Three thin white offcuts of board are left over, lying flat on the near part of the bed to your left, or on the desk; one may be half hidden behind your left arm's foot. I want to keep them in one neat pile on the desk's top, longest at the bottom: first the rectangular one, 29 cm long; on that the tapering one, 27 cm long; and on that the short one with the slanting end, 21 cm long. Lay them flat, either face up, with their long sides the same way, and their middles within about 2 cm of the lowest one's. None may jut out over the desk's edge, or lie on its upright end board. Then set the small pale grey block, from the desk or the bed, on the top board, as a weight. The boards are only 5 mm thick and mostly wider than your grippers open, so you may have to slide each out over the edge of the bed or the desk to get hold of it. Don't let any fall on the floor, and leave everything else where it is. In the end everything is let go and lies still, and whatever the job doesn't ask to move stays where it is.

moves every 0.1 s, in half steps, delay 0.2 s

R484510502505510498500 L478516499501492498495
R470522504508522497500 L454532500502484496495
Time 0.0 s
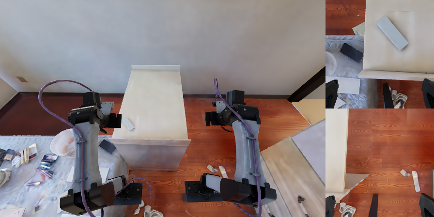C551 R573641344498588547600500505090 L436641337497588547600500505090

R433540493513526499500 L421558490499472491487
R414544483522528501500 L402570486502466490490
R397552460529522508493 L388582478504460491483
R391554449536520518493 L382588476506460492488
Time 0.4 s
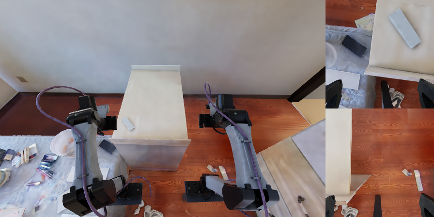C551 R564647343500588548600499502090 L427649334495590542598498518078

R391556434537512535491 L376592475505460493481
R388554426535506550495 L371596477504460495487
R385554423522498566493 L370604479504460495482
R377554421508492577495 L369608475503460497488
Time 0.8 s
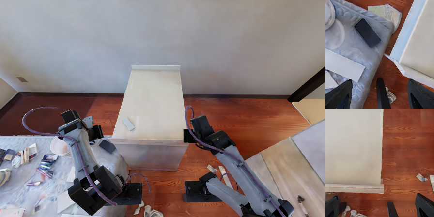C551 R543660329491582557600507506080 L408665326490593537589492544055

R372560428485494581494 L370608473503462497482
R361562428465494581500 L370608473503462497488
R356568434448498571494 L372612469505462498482
R354572435436504564500 L375616466505460498488
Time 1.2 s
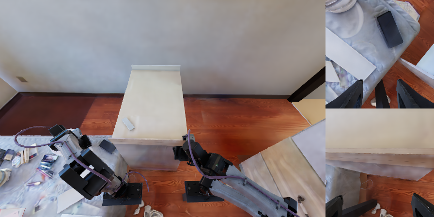C551 R525673314460573556591538516072 L389685319487595530576490565033

R358582439428510552495 L377616462504458500484
R362588441423514543500 L375616462504458500490
R371594447427518534495 L371610460506458502486
R373596450430520527500 L361604460506456507492
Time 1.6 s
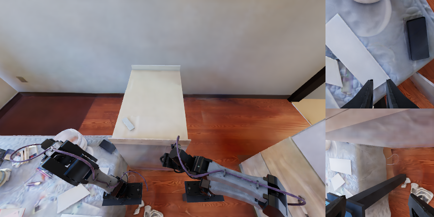C551 R507690303445578530581559498066 L372706311487596525559487580010

R375598457442516523495 L364596461505458509500
R373602465450514520500 L374592464504462511500
R364596481467504525500 L391584464502466510500
R353588493481496529500 L404578465501468507500
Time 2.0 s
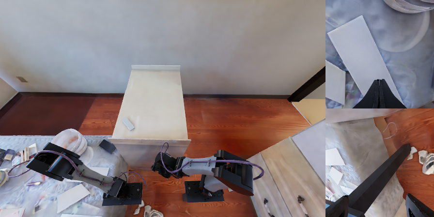C551 R493714295448585506580551469060 L354725304484596522540486591000

R345580507499486537500 L424568470501474507500
R344576514511478540500 L438564471500480504500
R350564520523470543500 L463542480499486502500
R359556524533466545500 L477522488499492502500
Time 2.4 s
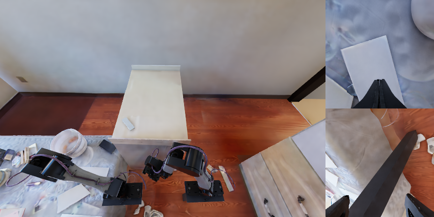C551 R476735293444583496578551464059 L341738299479595521526485595000

R372542524538464543500 L486506492
R386534523542466540500 L487502494
R408530517536472533500 L490504493
R427530512528476525500 L490504493
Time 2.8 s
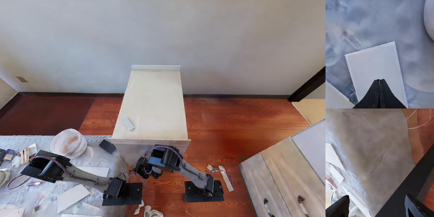C551 R455748298431572498571568481059 L338742298478595520523486596000

R456520505519484517500 L492504494
R479510498511488509500 L497506497
R492502494508492506500 L501508498
R494502493505492504500 L503506499
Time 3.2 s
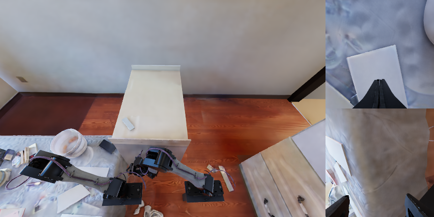C551 R445752301423564500564577496059 L337741297476595520523485596000

R496504494504494502500
R497506492504494502500
R499506493
R499506493
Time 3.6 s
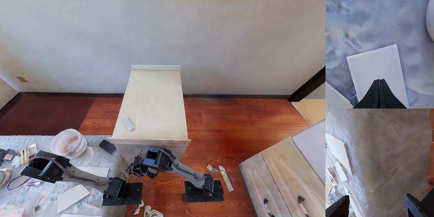C551 R444752301422563499563578499059 L337742297477595520522486596000

R500504496
hold
hold
hold
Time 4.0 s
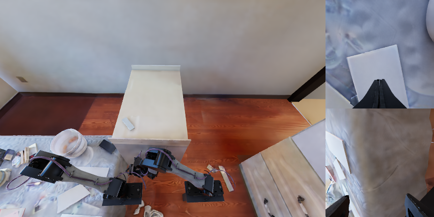C551 R444753300422563499563578501059 L337742297477595520522486596000

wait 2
L485518500
L470538500
L455564498
L459576495
L466582494
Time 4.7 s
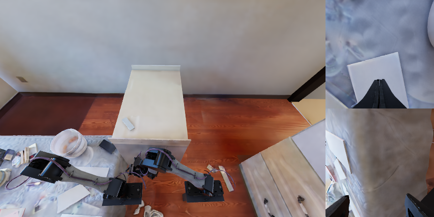C551 R444752300422562499562578501059 L333745298475595520522486596000

L473578497
L486572498
L496568498
L505556498
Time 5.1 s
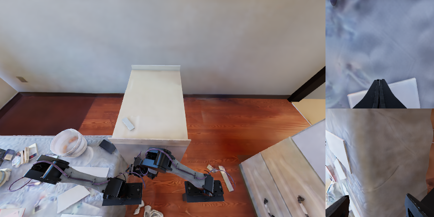C551 R444752300422562499562578501059 L325758297475595519521486597000

L504544500
L500530500
L503532499
L516536498
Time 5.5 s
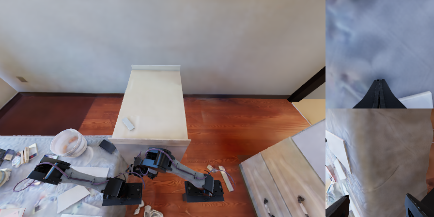C551 R444752300422562499562578501059 L325764297477595519520486597000

L528534497499504493500
L537534496499504493500
L545534497498504490500
L560536497498504490500
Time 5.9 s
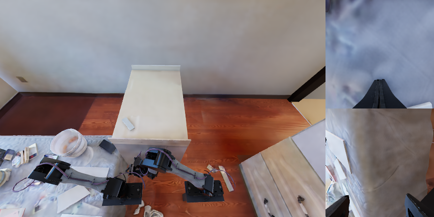C551 R444752300422562499562578501059 L322764297473594520521486597000

L576534496497504488500
L589532497497504486500
L597528498496504483500
L598524499497502481500
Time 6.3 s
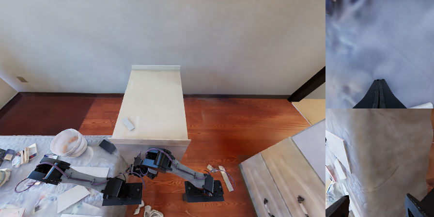C551 R444752300422562499562578501059 L323764297468593521522486597000

L598522499495502481500
L597520502497502481500
L596516504497502481500
L595516506497502481500
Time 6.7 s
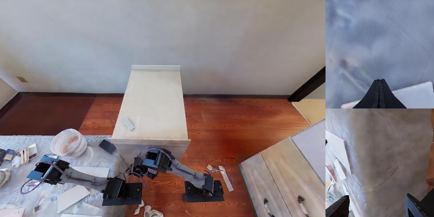C551 R444752300422562499562578501059 L329764296468593520521486597000

L592514504496502483500
L589514506498502484500
L589514506497502486500
L587512505497502486500
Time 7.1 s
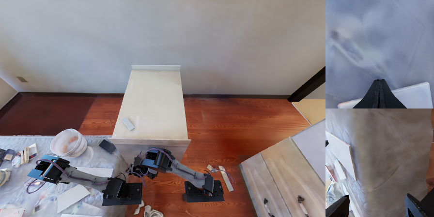C551 R444752300422562499562578501059 L338764296470593520521486597000

L587512505497502486500
L587508505497502486500
L586508502497502486500
L586504502497502486500
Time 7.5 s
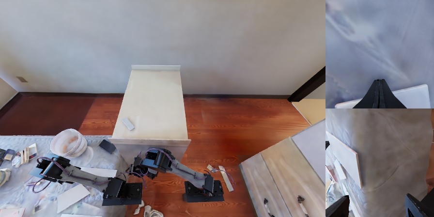C551 R444752300422562499562578501059 L345763297470593520521486597000

L582504502499502487500
L577504503499502487500
L571508502498502488500
L564506503498502488500
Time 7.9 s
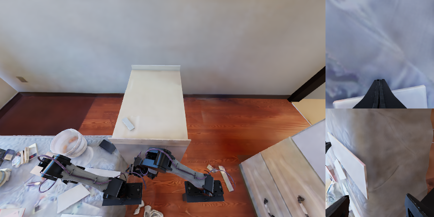C551 R444752300422562499562578501059 L352763297471594520521486597000

L555506504498502488500
L554506501497502488500
L555506499497502488500
L559506499497502488500
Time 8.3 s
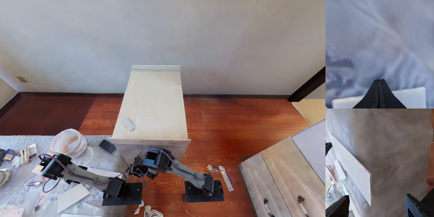C551 R444752300422562499562578501059 L356763297471593520521486597000

L561506500497502486500
L558506501499502487500
L552506501499502487500
L546506500498502488500
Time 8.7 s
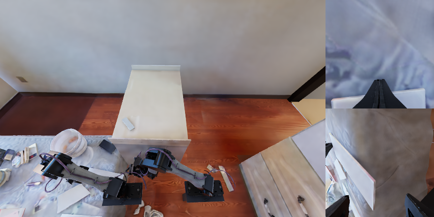C551 R444752300422562499562578501059 L359763297471594520521486597000

L544506499497504488500
L544506499497504488500
L500500500500500500500
L500500500
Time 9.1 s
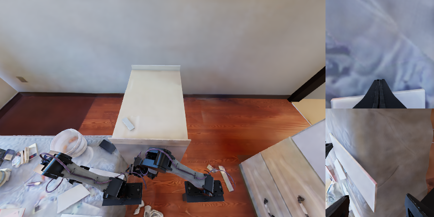C551 R444752300422562499562578501059 L360763297470593520521486597000

L496500500
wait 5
R485506465486482512500 L500486489497496492514
R467510429473466523500 L502470479494492482505
R455528413466458529500 L487454449491476475505
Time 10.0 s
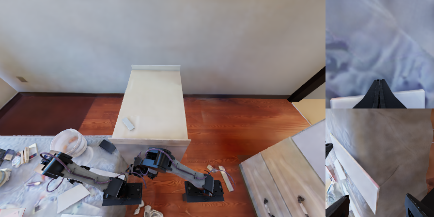C551 R444753299422562498562578501059 L361763297471594520521486597001

R452536410466456529500 L467440420490458472500
R444524439479468524500 L440432387489442474509
R436510471489482519500 L431430371487432475507
R439492491497492516500 L438436371487434475508
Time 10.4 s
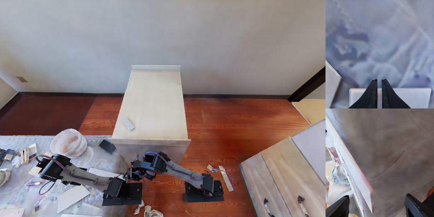C551 R438761290418553477555584499059 L360759290481597514507487599006

R447488497500496515500 L448440378487438475505
R475496493499496506460 L459448393488448477505
R496506489497496501460 L467460403487452479500
R502496490497496501474 L474476419490462483500
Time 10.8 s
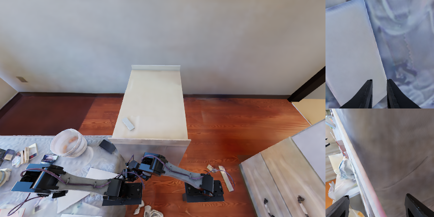C551 R428761289414544473546589500050 L345749271486599504473493596015

R500486489498496504492 L472486429492470488500
R500476489499496506491 L486494452495480491500
R504472491499498506494 L495496472496488494500
R503460488500498515493 L506500485496494494500
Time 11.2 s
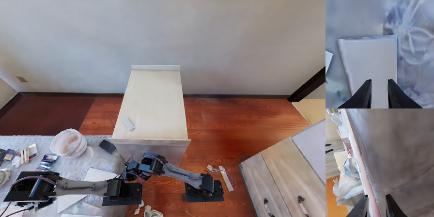C551 R426758289412539472541591502017 L337744259489599498455497589017

R500446489501496522494 L503500493
R496440489503496529486 L499500491
R497444488503494534489 L497500492
R505464489497496516494 L494500493
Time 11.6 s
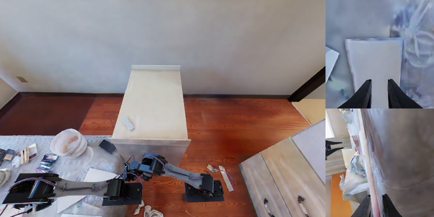C551 R426752288409530472529595505009 L337744257492600497452499588017

R512480492497498501500 L496500494
R508468492 L497498497
R502456494
R495458496
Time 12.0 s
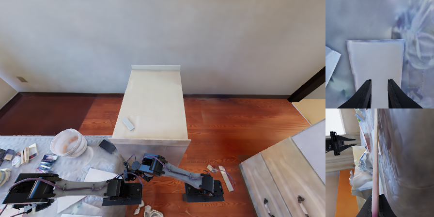C551 R426749287407523471522597505005 L337744257492600496452500588017

R493462497
R490466498
R490466498
R490466498
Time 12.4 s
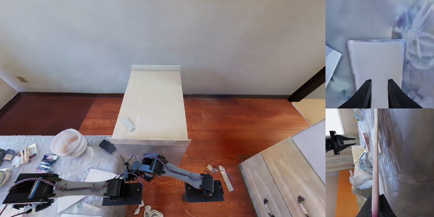C551 R428747287407524471524597505005 L337744257492600496452500588017

R490466498
R490468498
R490474498501498507496
R492476499501498509496
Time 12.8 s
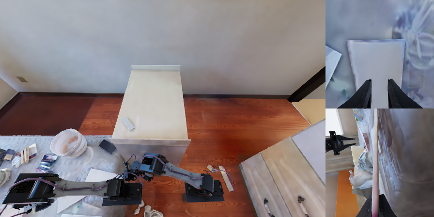C551 R427747287408525471525597504005 L337744257492600496452500588017

R494482499501500507496
R494482499501500507496
R494482499501500507496
R496486500501500507496
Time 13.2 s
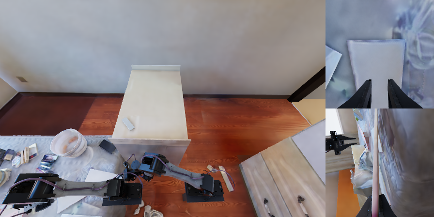C551 R427745287408525470525597504005 L337744257492600496452500588017

R497490501
R499496502
hold
hold
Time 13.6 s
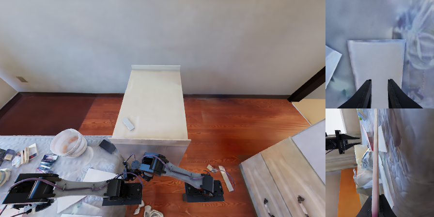C551 R426743287407523470522597504005 L337744257492600496452500588017

hold
R500504500
hold
R500504500
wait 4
R504492506527496509496
R505480513551492518496
R513462521578490527496
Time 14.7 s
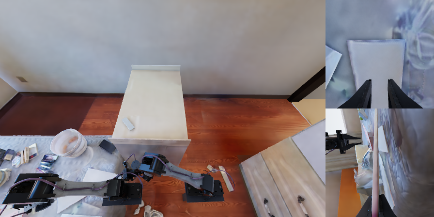C551 R426743287407522470522598505005 L337744257492600496452500588017

R516442529592490533496
R517420538606490537496
R517408551612492539496
R526390561611496535496
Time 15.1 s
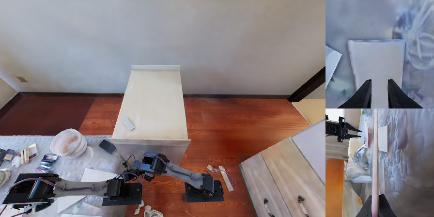C551 R429741286407523470514594531005 L337744257492600496452500588017

R533378564607500529496
R546362561584506517496
R554356558562510507496
R567362551528516497496
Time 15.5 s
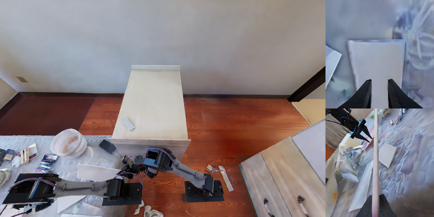C551 R433725291405521475497569572005 L337744257492600496452500588017

R580376547500522489496
R595394543471526481496
R605406539449528476496
R615414541427526477496
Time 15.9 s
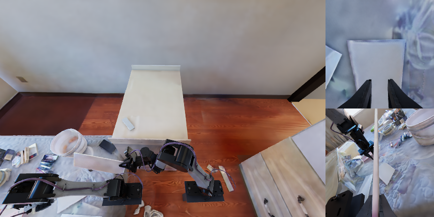C551 R443693298403518485496551586005 L337744257492600496452500588017

R621420543412526477496
R618432559406520481496
R613442570404514485496
R602464596414510487496
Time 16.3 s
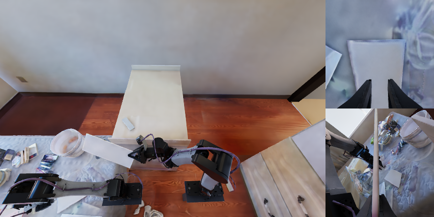C551 R460669306401515494507573568005 L337744257492600496452500588017

R593478612422506488496
R585490626431506492496
R586498630439506496496
R592526624437508495496
